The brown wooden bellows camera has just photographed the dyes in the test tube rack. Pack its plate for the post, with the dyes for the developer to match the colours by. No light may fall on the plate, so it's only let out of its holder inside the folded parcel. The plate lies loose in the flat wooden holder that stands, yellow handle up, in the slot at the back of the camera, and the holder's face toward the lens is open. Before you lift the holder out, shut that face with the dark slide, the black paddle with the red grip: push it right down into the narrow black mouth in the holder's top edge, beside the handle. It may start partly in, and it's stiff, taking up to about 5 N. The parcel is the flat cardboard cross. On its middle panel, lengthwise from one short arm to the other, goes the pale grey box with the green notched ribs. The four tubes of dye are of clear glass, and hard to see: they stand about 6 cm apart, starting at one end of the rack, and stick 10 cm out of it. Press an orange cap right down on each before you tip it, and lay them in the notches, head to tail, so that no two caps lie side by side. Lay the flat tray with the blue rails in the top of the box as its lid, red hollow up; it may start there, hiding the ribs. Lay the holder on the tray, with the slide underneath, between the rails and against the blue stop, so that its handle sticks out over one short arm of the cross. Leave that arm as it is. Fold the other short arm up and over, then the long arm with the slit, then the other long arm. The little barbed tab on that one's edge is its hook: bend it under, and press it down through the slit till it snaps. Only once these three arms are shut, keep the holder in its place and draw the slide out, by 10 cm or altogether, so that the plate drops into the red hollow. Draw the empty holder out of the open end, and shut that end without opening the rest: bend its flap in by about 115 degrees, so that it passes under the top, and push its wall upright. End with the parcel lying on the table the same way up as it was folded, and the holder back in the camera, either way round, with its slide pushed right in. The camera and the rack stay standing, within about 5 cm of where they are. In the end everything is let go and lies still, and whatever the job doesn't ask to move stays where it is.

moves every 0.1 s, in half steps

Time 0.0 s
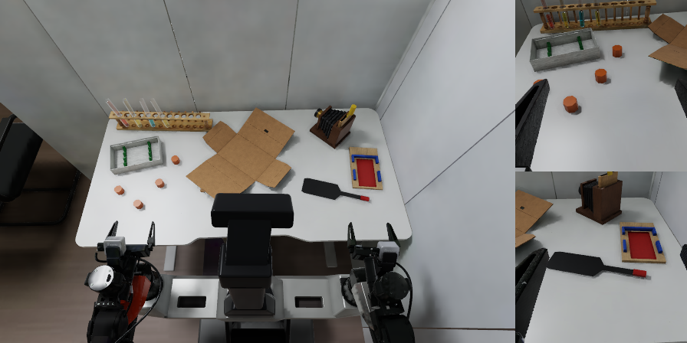C562 R580691310503507600600496497094 L416695311497511599600507502095

R478474518482488497488 L508466516482506504488
R460448537462476493488 L516432533464512511488
R435438566450468489479 L524412568451518512480
R417444585448462488485 L525424596444520512485
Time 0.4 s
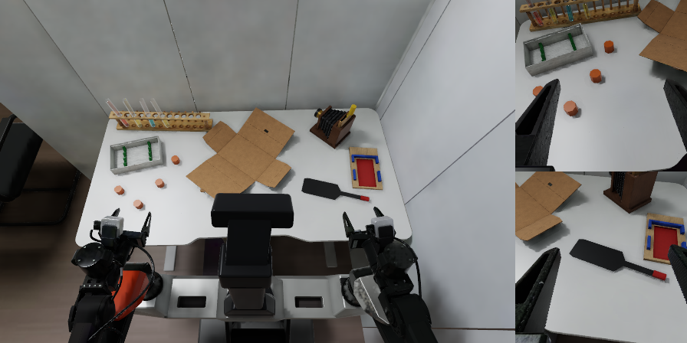C562 R571682318487530594598493516073 L419683317504529595599513492074

R420470598448472485480 L527448625439520512480
R395486596453464485487 L531464648436524512486
R394512590456470483482 L535488665436526512482
R391526585459470483488 L536512678436526512488
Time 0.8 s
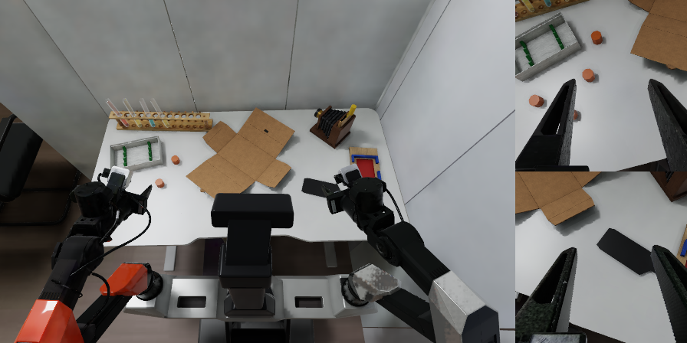C562 R552679336474559576592492538050 L424676335512555582596515476051

R389544575462472484484 L538542681437526509484
R390554569466474484490 L540568685439526508489
R389568553468474482486 L542596677440524507485
R389576546470474483490 L541616668444524505490
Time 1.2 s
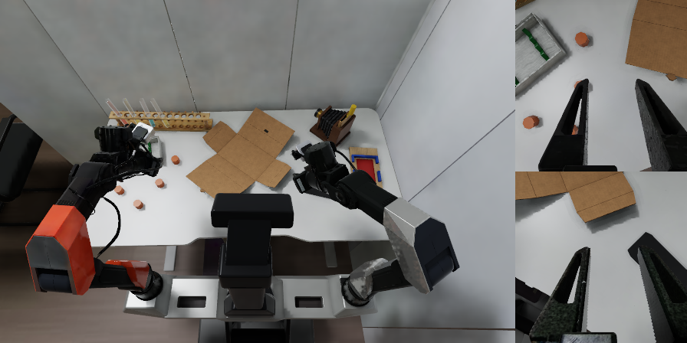C562 R531690349469577556583493555031 L429681359519576562591510460032

R392588530470476483487 L541636649447524505486
R394594524472478482491 L539648634450522503490
R399602512475476483488 L538658609453520501487
R401606503476478484491 L533662590456516502491
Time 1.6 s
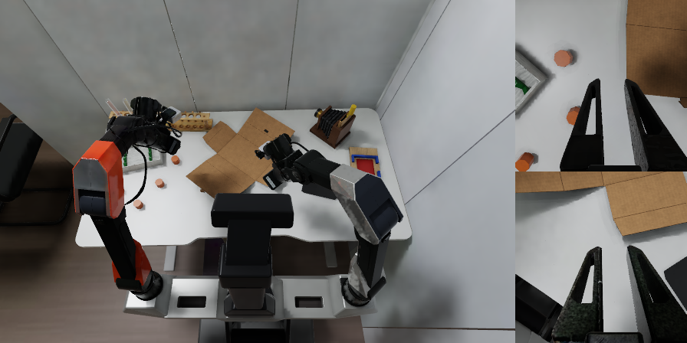C562 R512708354471589536574496568015 L436702380524590537584499446015

R409610491477478482491 L529660565462514503490
R414612483478478483495 L526654550465514501494
R430610478482482486491 L524640530471512499490
R442606480484486486493 L518630522478508499494
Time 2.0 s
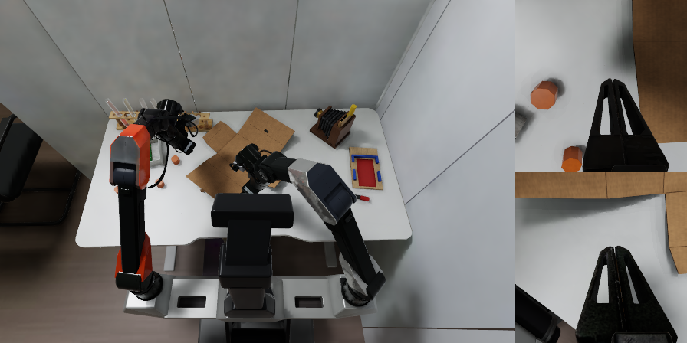C562 R496729352477595520565500576000 L442727389526595517579489440000

R463594486491490489500 L513614506486504500500
R473584495497494495500 L512596500493502500500
R489550497 L506558494
R500520496 L501524494
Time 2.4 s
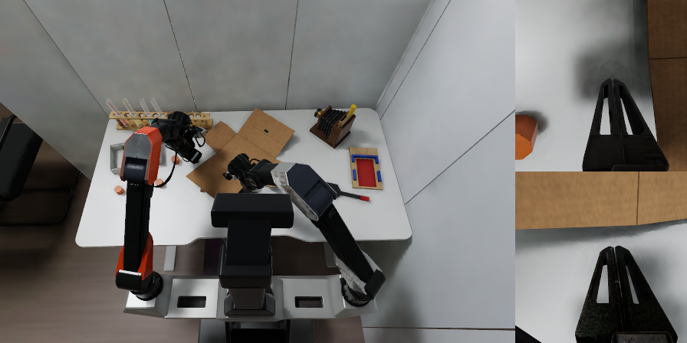C562 R492742351479596516562500578000 L443742388526596511578485439000

R500502496 L498504501
L499498506
L499498506
L498500504
hold
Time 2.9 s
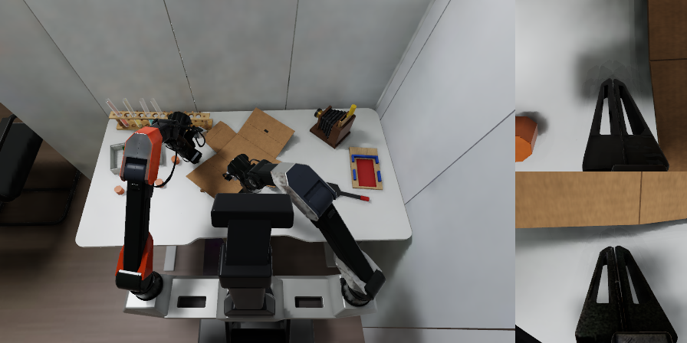C562 R492742351479596516562500578000 L444743388526596511578486439000

hold
hold
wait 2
R492502505 L506502494
R486502511 L512502490
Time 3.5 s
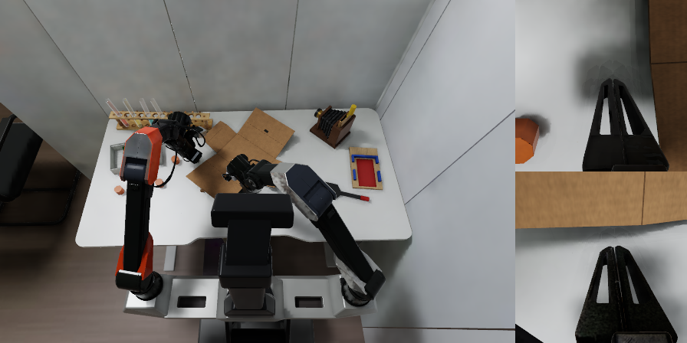C562 R491742351479596516562500579000 L444743388526596512578486440000

R484504512 L513502487
R491504508 L514500491
R493504507 L512498493
R491502508 L512500493
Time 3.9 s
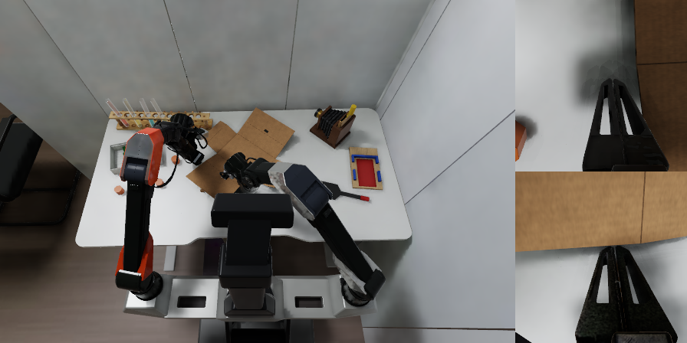C562 R489742353479596516562500579000 L446743387527596512578485440000

R488502510 L512500490
R486504509 L512502490
R490504506 L509500492
R493502504 L506500494
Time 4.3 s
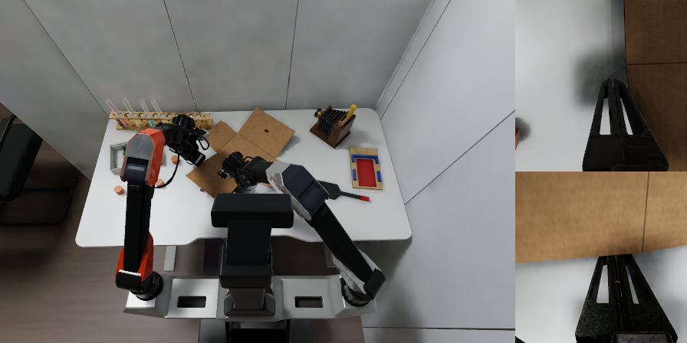C562 R488743354480597515561500579000 L447743386526596513579486440000

R494498506 L506500494
R496498505 L506500494
R496498505 L506500494
R496498505 L506500494
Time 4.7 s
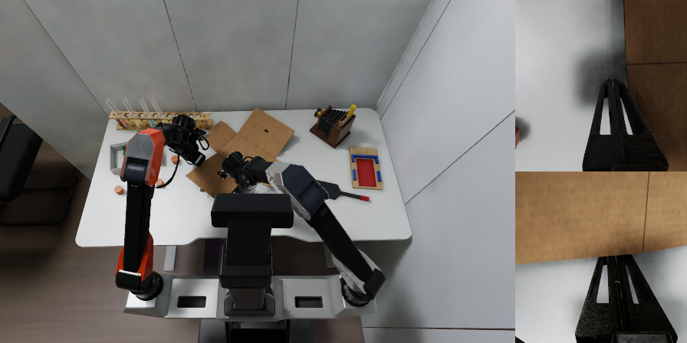C562 R488743354480597515561500579000 L447743386526596513579487440000

R496498505 L506500494
R496498505 L507500496
R496498505 L507500496
R496498505 L505500497
R495498503 L505500497
R495498503 L505500497
R496498505 L505500497
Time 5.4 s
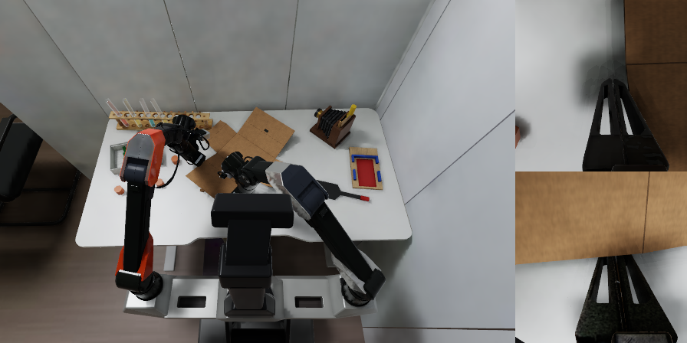C562 R488743354480597515561500579000 L447743386526596513579487440000

R495498503 L505500497
R495496503 L505500497
R496496505 L505500497
R495496503 L504502495
R501496497501498502500 L506502487
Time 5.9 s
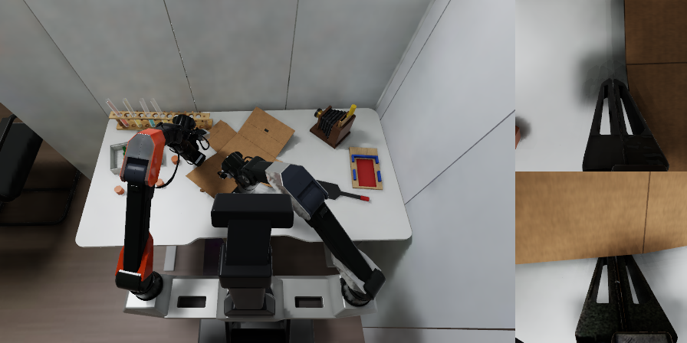C562 R488743353481597515561500579000 L447743386526596513579487440000

R505496492501496502500 L508500479497496499500
R513496483501490502500 L512500462497492499500
R519496474502486503500 L512498452500490500500
R525494465502484503500 L515496434500486500500
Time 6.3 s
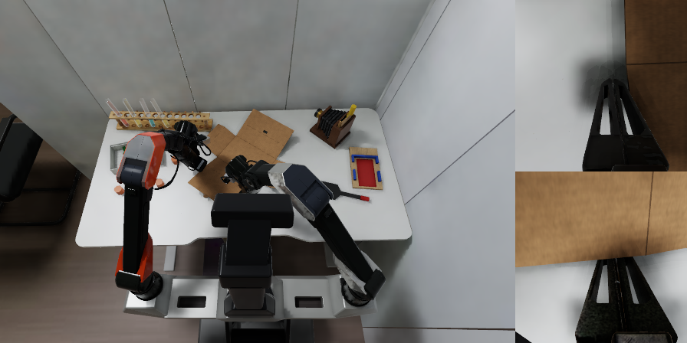C562 R491744350480597514557500582000 L448744381525596514582486445000

R529492460501482502500 L517496426500484500500
R519492469499488503500 L513494445502492499500
R519492469499488503500 L514492447502490499500
R521492466500482504500 L518494442502484499500
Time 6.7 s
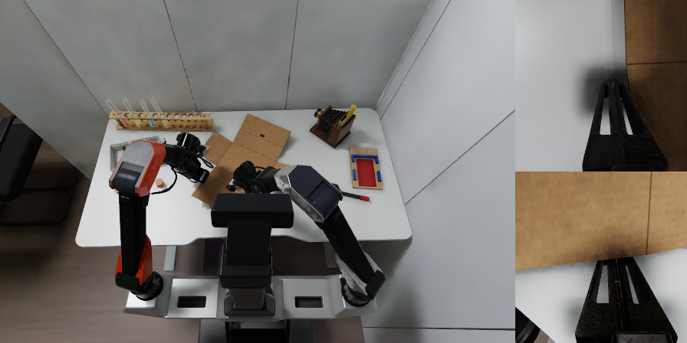C562 R497744343479597511547500588000 L451744367523596516589486456000

R517494470500486504500 L516494450502492499500
R518494472500486504500 L517492452503490498500
R520494468502482503500 L520494445504484500500
R517492475501488502500 L518494453502492499500
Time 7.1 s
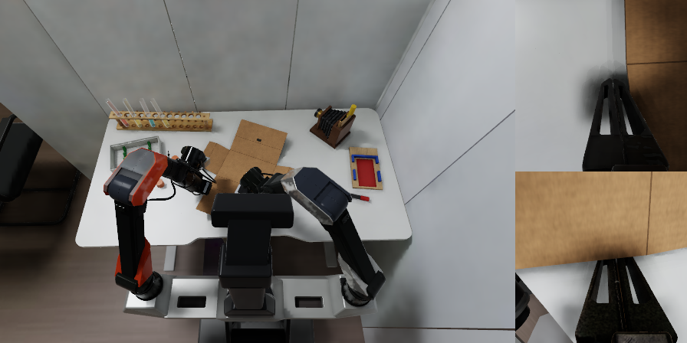C562 R503744337478597509538500593000 L454744355520596517593487465000

R518494472499488503500 L521494454503492498500
R520494468500482504500 L523494450505482497500
R516494473499486503500 L519492459503492498500
R514494477499490503500 L518492465506494499500
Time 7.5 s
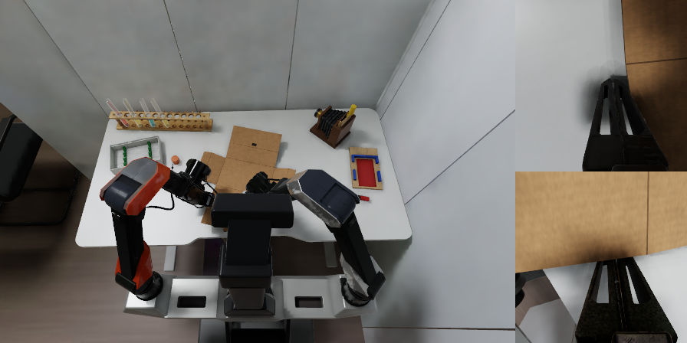C562 R507744332477597507529499596000 L456744345518597518596487473000

R514494477500488504500 L518492472508488497500
R517494475499488503500 L522492467505492497500
R511494484499492503500 L516494480505494497500
R509496485499492503500 L515492490507494496500
